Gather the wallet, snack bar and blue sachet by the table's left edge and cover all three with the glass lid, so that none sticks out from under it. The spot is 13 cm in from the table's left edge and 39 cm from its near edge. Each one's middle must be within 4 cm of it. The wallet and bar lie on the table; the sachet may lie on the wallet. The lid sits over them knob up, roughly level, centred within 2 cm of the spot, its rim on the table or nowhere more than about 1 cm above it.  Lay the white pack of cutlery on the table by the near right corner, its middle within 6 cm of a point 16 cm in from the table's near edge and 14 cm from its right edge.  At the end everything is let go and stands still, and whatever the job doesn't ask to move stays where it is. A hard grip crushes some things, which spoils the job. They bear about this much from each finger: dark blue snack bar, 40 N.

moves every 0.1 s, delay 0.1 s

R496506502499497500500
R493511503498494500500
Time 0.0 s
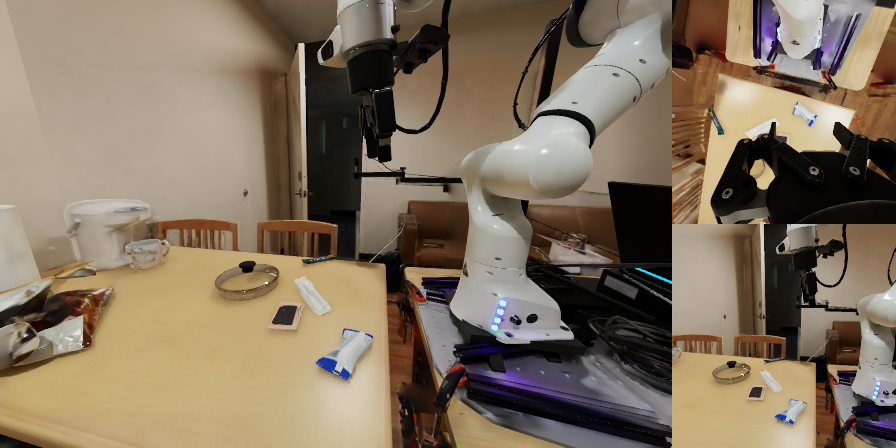C514 R520499359518598513507512401087e627428361

R482528507496486500500
R472543512494479500500
R462561517493470500500
R455572520492465500500
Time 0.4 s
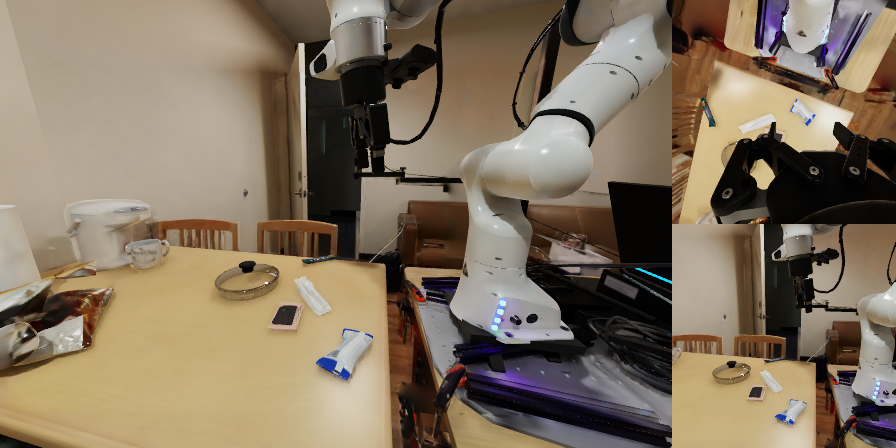C514 R515505360516598512520508402087e623426363

R452578521492461500500
R451580521492460500500
R450580521493459501500
R449580520493459501500
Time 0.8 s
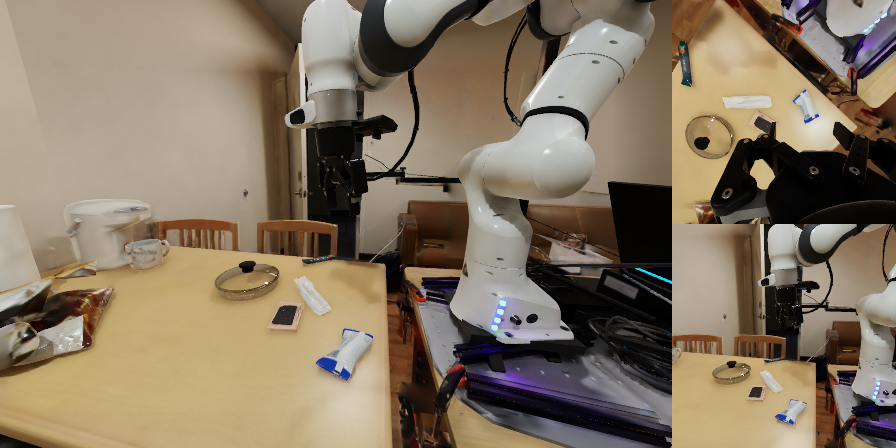C514 R501527366511599508554501416087e607421366

R448580520494459501500
R447580521495459502500
R446580522495459502500
R444580522496459503500
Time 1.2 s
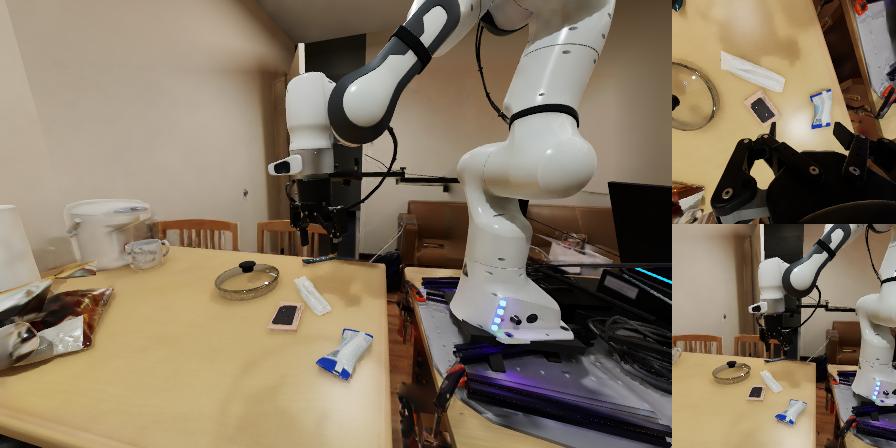C514 R488551372506600504583498444087e583418368

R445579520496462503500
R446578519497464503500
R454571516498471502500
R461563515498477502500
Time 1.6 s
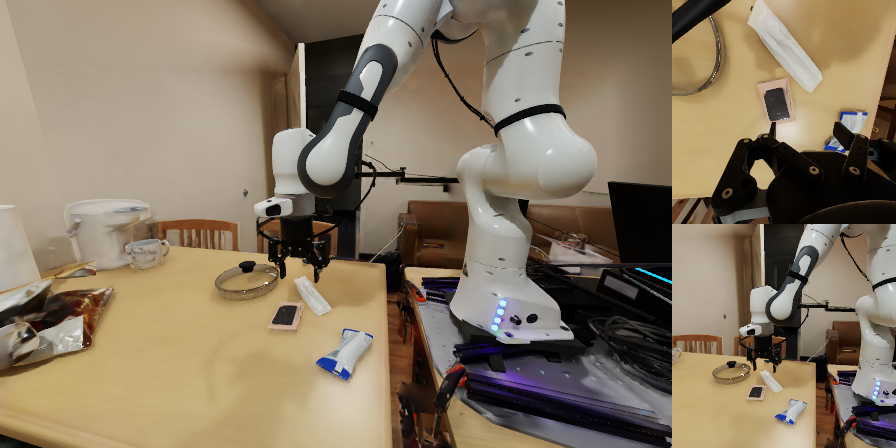C514 R476573377502600502598498479087e556424367

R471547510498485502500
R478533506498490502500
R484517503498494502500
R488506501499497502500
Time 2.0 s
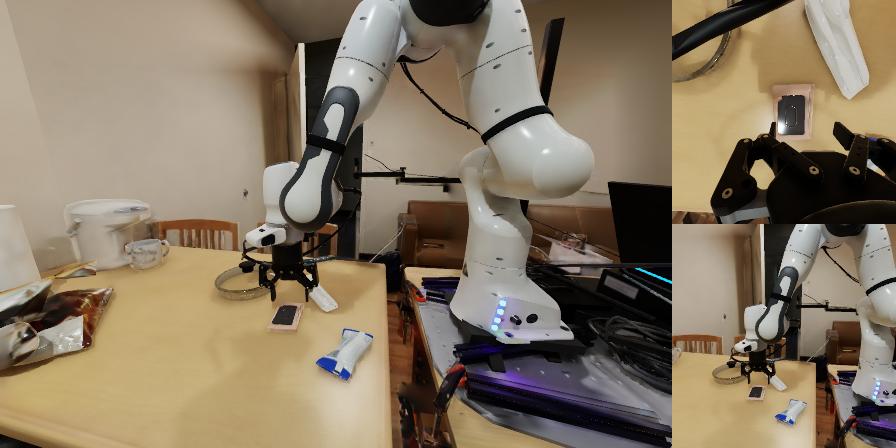C514 R470587380502600501600498495087e540432368

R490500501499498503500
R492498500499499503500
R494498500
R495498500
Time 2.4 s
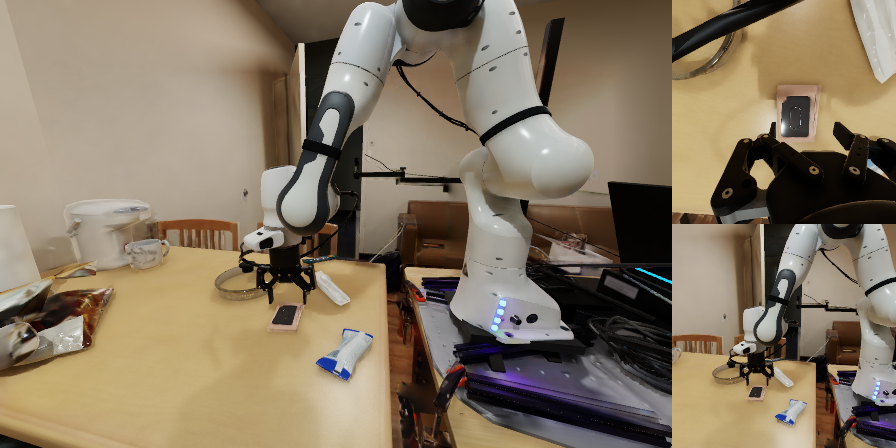C514 R468589380502600501600498496087e538434368

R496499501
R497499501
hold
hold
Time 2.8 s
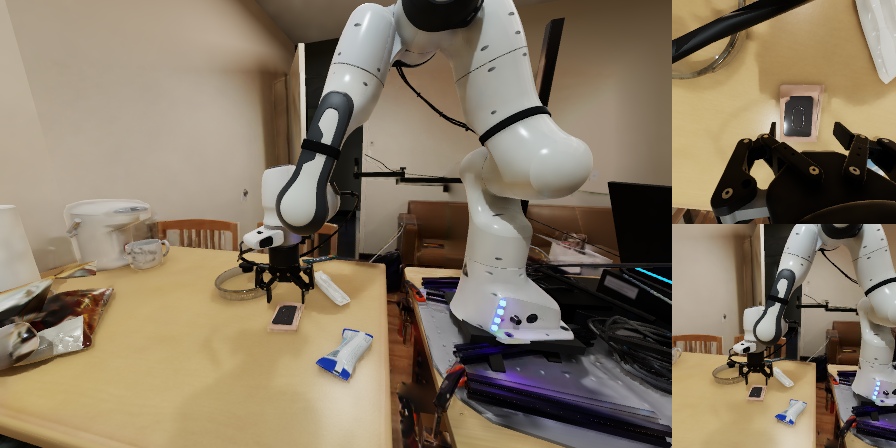C514 R467588380500600501600500497087e538434369

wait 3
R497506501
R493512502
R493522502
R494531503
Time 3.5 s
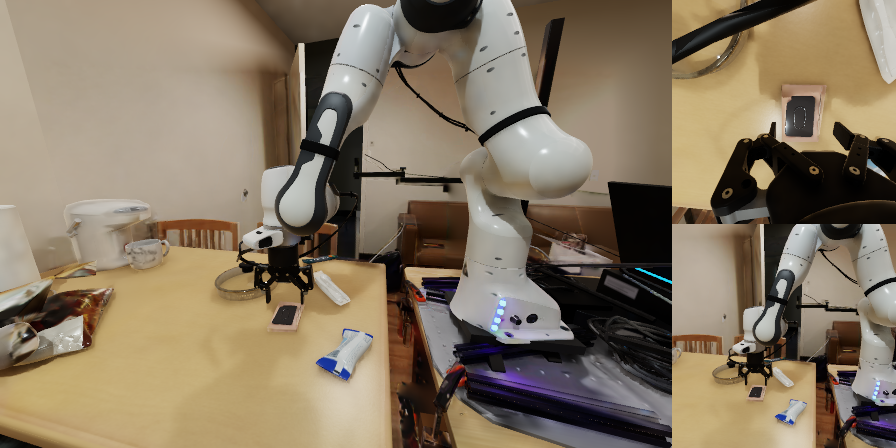C514 R466589380499600500600501497087e537434369

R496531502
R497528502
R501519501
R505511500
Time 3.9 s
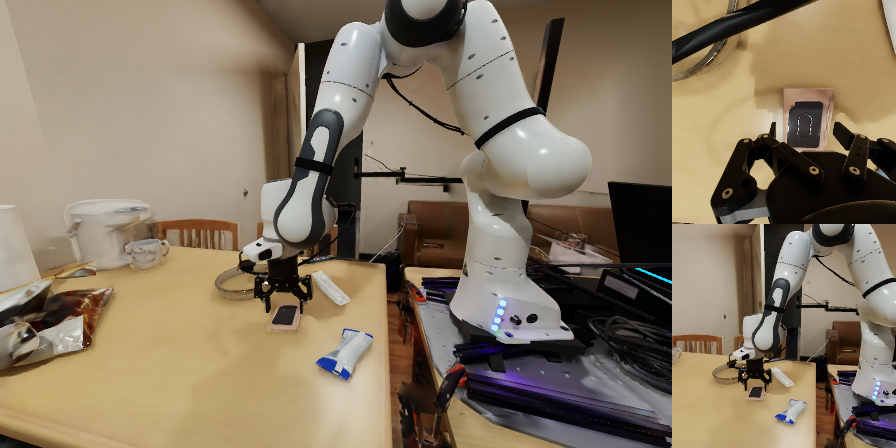C514 R466596380500600500600500496087e532439370

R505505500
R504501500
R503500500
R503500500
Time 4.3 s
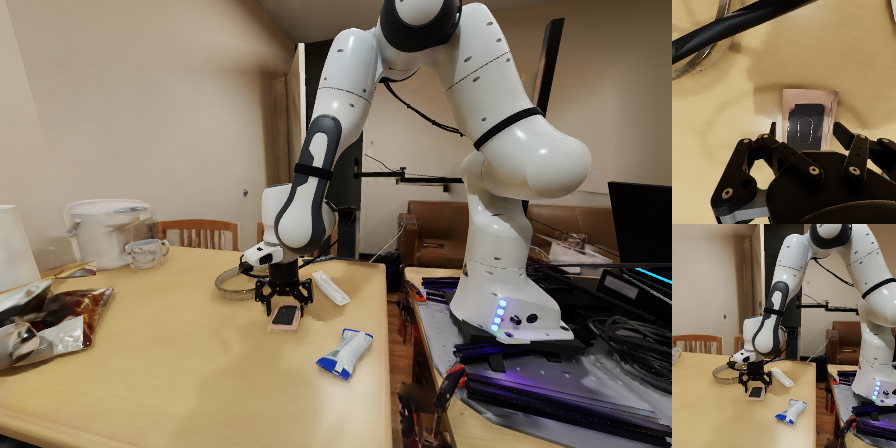C514 R466599380500600500600500496087e530440370

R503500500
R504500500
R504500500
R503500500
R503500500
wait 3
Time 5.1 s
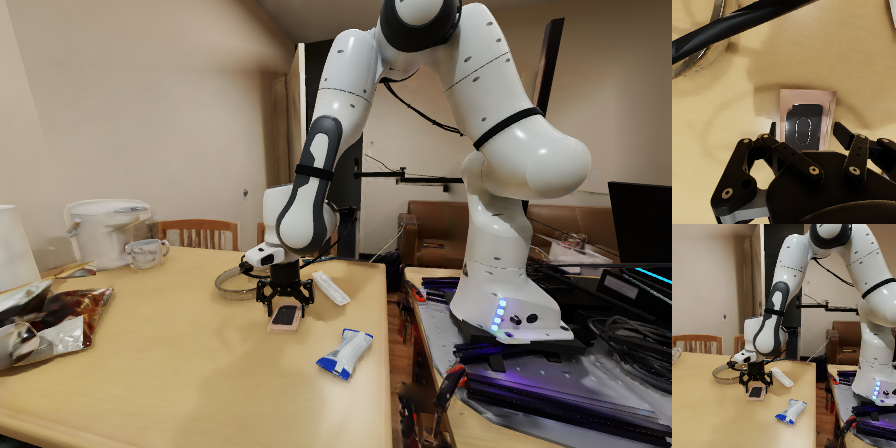C514 R467599380500600500600500497087e530440370

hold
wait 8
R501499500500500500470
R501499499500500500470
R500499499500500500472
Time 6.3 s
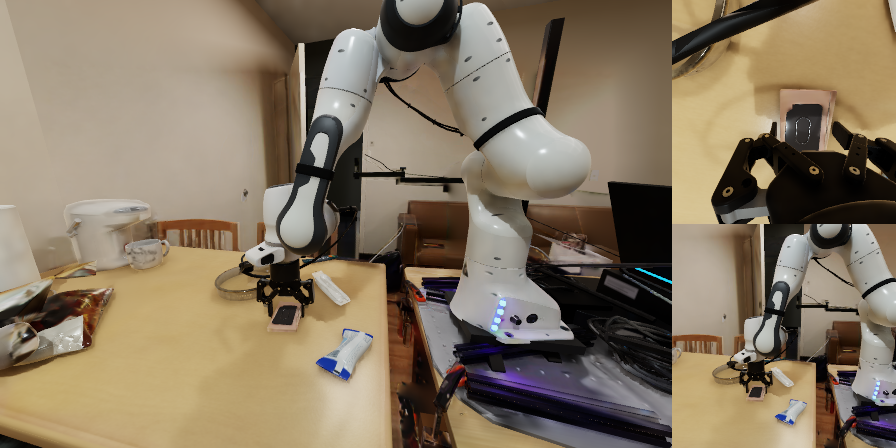C514 R467599380500600500600500497080e531440370

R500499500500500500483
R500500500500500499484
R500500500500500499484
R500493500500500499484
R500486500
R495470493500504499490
